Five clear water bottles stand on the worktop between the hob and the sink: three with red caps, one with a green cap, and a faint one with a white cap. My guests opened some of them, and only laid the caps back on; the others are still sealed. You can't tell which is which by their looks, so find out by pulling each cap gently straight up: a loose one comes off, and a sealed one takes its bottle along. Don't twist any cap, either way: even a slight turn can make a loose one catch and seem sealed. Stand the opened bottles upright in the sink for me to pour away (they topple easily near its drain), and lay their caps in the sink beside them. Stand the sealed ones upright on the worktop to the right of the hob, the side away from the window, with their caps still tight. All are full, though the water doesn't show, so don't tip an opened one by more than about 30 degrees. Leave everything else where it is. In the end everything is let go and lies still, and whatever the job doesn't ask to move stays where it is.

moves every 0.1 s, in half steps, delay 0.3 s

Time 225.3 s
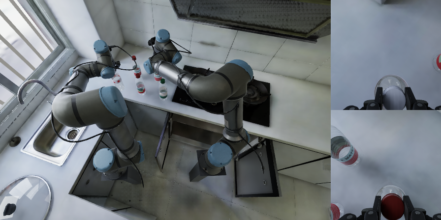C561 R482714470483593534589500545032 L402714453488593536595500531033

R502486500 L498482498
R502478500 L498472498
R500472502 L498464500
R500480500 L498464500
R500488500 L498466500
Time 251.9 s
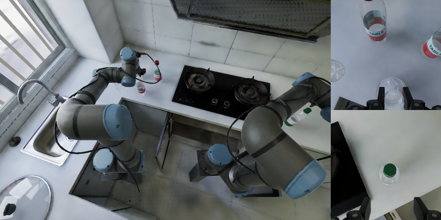C561 R700688351526593527573500431060 L449715441500593538600500501027

L500482498
L500462500
L500446502
L500448500
L500460500
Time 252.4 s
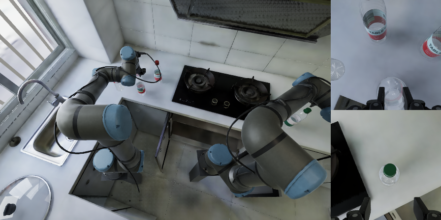C561 R700688351526593527573500431060 L449712440500593536600500501027

L500476500
L500486502
L500494500
L500494500
L500494500
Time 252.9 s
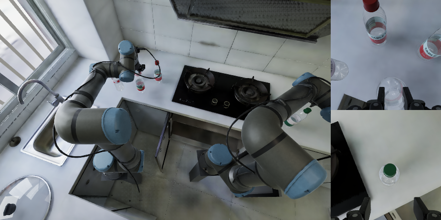C561 R700688351526593527573500431060 L449706440500593537600500501027

L500494500
L500494500
hold
hold
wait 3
R487500507 L484500494
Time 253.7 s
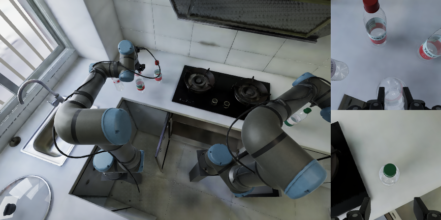C561 R700688351526593527573500431060 L449705440500593537600500501027

R472502513 L469498489500498500490
R432504533500498500500 L426498474502492500490
R405504546500494500500 L399496463502486500490
R373506563500490500500 L362494450502480502490
R362506566500486500500 L353490447500476500490
R352508571500484500500 L343492442500470500490
R352508571500482500500 L343492444500468500490
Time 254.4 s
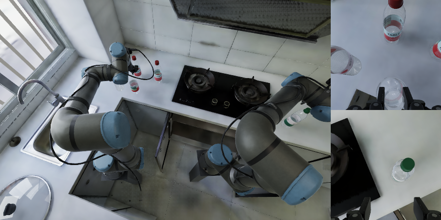C561 R685688358525593528575500433060 L432704435497592538600500509027

R352510571500480500500 L343494442500464500490
R352510571500480500500 L343494444500462500490
R352508571500478500500 L343494442502460500490
R352508571500478500500 L345494442502460500490
R352508571500476500500 L343494442502458500490
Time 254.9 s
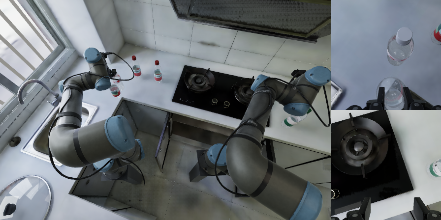C561 R651690374521593531583500445060 L396701422487592536594500534027

R352510571500474500500 L343492444502458500490
R352508571500474500500 L343494442500458500490
R352510569500472500500 L341490441500458500490
R350508569500474500500 L343492446500458500490
R350510569500472500500 L341494447502458500490
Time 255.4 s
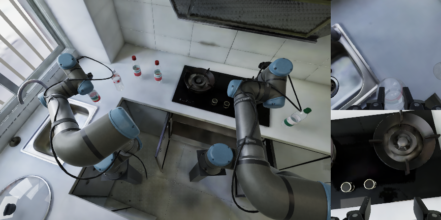C561 R618692390515593535592500461060 L361699409476592532578499562027

R352508571500472500500 L340498451502460500490
R352508573500470500500 L338498451502462500490
R352508573500470500500 L355510461500468500490
R350508573500472500500 L371522469500472500490
R352508573500472500500 L404568480500476500490
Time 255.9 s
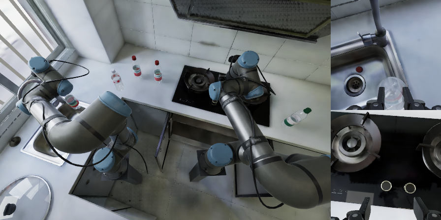C561 R585694406507593537598500482060 L326697397467591524555498583027

R352508573500472500500 L421604484502474500490
R352508573500470500500 L459648490500476500490
R350508571500470500500 L477662494500478500490
R350508571500470500500 L496666498500488500490
R350510571500472500500 L500658500
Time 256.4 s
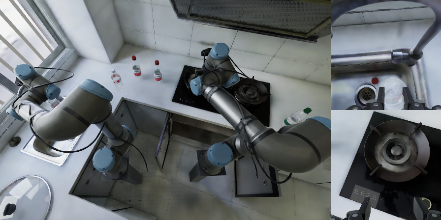C561 R548696424497593537600500507060 L303716392461591516535498594027

R350508571500472500500 L502624500
R348510571500474500500 L502596498
R350508571500474500500 L502556500
R350510571500476500500 L504542498
R350510571500476500500 L502520498
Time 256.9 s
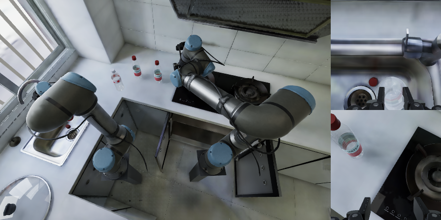C561 R518697438490593536596500527060 L303743392460591515532498595027

R350512571500476500500 L502514498
R350512571500478500500 L502506500498500498534
R350512569498478500500 L502506500498500498534
R350512569498480500500 L502506500498500498534
R350512569498482500500 L502508498500500500526
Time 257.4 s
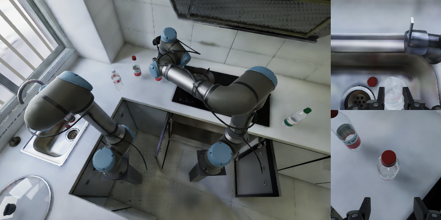C561 R485699454484593534590500544060 L303748392461591515532498595027

R363512564500486500500 L502508498500500500514
R373512559500488500500 L502506498
R411510541500490500500 L504508498
R437508528500494500500 L504508498
R473506509 L504506498
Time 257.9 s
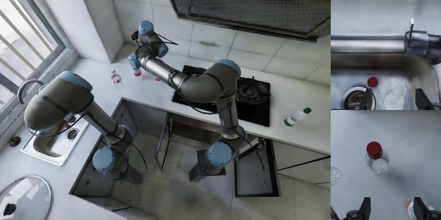C561 R453701469479593531584500555060 L303747392460591515531498595061

R485504505 L504506498
L504508498
L504506498
L502506498
L504506498
